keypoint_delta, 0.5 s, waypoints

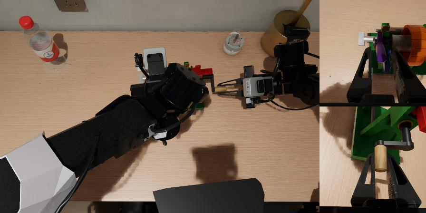R 168 584 282, -88 45 12, -10 -43 90, 15. L -11 503 267, -8 61 79, 99 -1 11, 25. Camera 683, 0 93 37, 100 0 0

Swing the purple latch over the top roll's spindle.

R517489497501506488499495513 L493494521494504494523504500
